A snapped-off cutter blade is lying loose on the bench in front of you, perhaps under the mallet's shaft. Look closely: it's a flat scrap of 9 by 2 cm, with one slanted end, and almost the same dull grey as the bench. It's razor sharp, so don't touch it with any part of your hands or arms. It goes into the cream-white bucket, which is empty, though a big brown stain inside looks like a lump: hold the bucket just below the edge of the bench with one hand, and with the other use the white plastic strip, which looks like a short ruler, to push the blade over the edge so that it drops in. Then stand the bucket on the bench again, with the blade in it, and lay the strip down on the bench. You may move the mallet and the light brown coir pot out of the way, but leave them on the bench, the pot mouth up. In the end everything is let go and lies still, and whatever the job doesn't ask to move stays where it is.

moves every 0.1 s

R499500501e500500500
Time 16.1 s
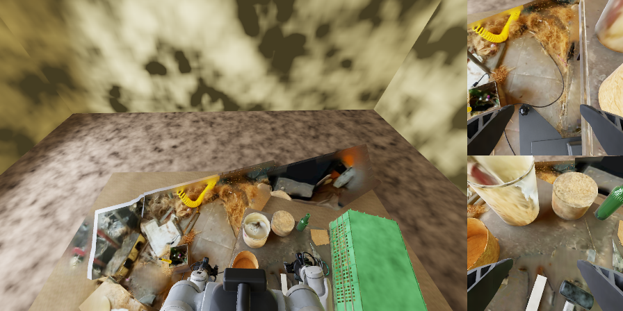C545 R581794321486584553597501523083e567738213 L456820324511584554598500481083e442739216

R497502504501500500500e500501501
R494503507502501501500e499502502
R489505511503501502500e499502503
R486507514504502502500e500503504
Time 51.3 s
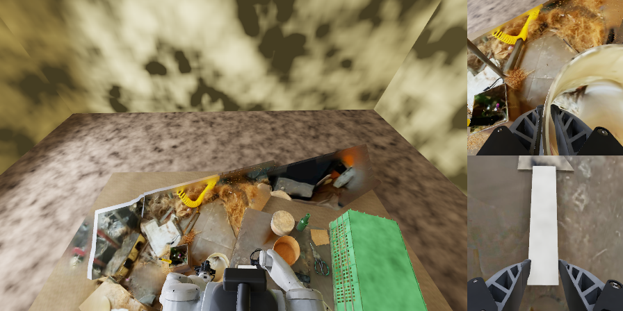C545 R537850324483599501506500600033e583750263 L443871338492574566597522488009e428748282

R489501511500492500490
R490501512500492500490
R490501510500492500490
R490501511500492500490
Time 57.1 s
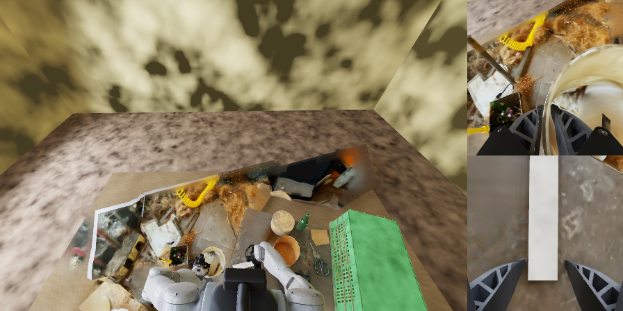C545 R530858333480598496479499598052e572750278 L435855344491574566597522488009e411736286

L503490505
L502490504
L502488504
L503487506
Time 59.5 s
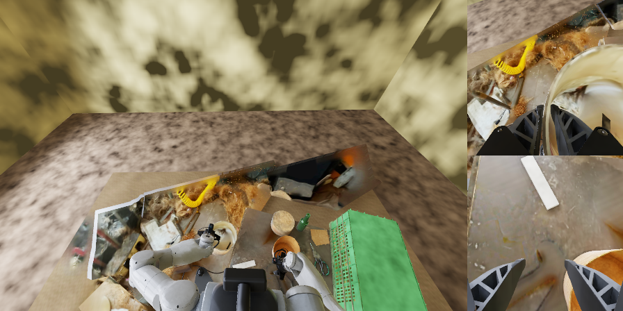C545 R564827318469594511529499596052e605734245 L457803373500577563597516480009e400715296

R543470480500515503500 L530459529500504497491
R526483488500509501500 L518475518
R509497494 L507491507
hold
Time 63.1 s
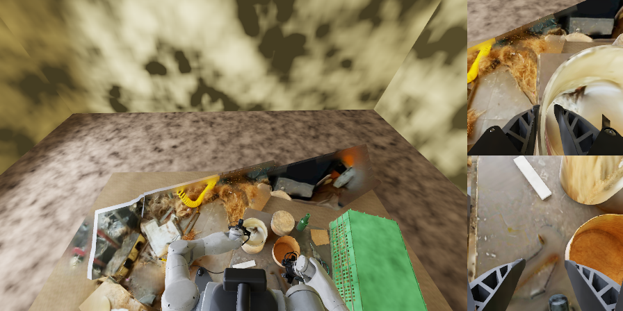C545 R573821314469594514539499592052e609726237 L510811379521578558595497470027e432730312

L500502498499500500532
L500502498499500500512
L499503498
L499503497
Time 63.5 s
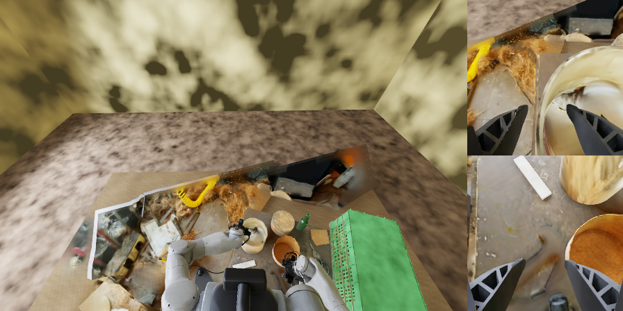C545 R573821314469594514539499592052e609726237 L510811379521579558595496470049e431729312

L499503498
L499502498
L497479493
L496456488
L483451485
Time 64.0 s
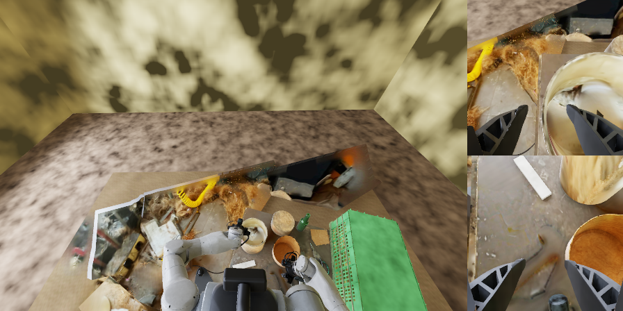C545 R573821314469594514539499592052e609726237 L507801375520579557595497470049e425726310

L469460477
L460466474
L465464474
L480478485
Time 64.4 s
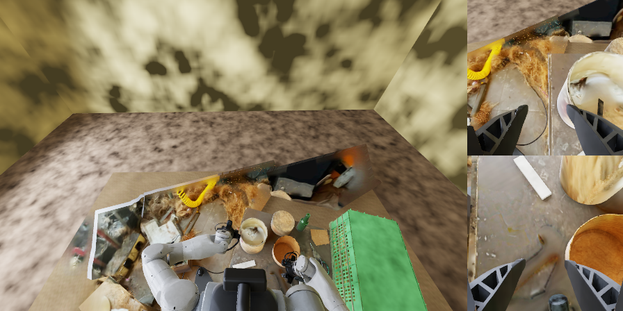C545 R573821314469594514539499592052e609726237 L492788366521579557595497470049e409719304

L497492496
L502497501
L500498501
L500498501
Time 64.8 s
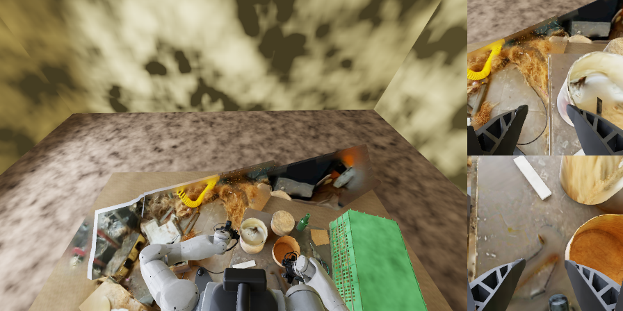C545 R573821314469594514539499592052e609726237 L491787365521579557595497470049e407718303

L500498501
L500499501
hold
hold
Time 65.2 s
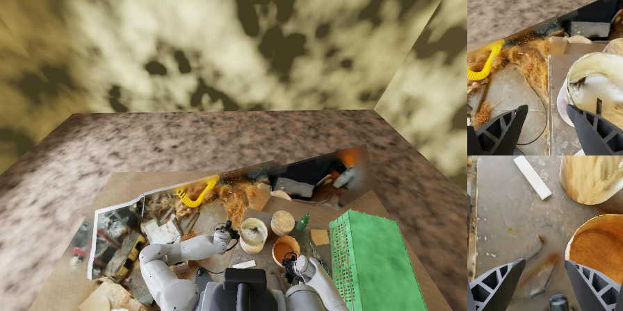C545 R573821314469594514539499592052e609726237 L491787365521579557595497470049e407718303

hold
hold
hold
hold
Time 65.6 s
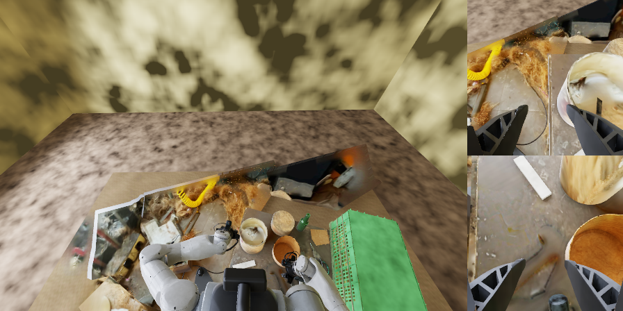C545 R573821314469594514539499592052e609726237 L491787365521579558595497470049e407718303

hold
hold
hold
hold
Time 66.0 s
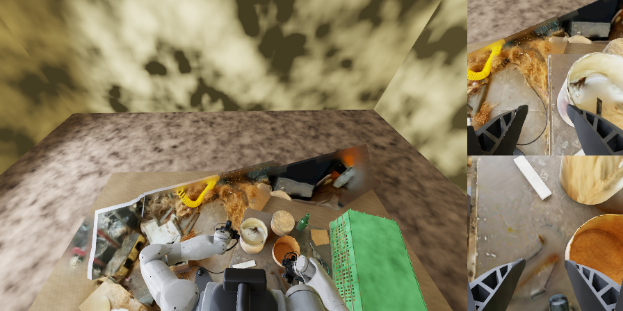C545 R573821314469594514539499592052e609726237 L491787365521579558595497470049e407718303

done
